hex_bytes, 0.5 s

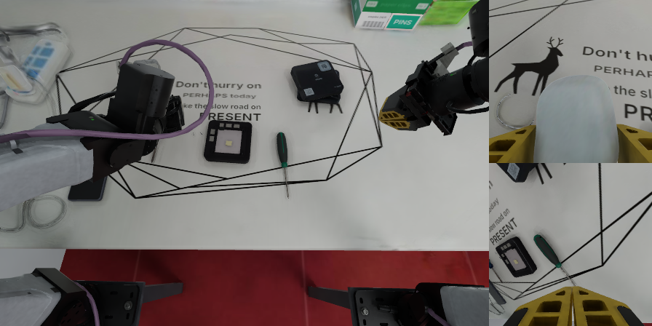R 258 386 269, -40 88 24, 73 47 -49, 0. L -184 439 329, -13 62 77, 99 3 15, 51. Camera 555, 0 91 41, 100 0 0

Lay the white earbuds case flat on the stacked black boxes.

86C91372880285088DFFF854AB886C65F80592AE47
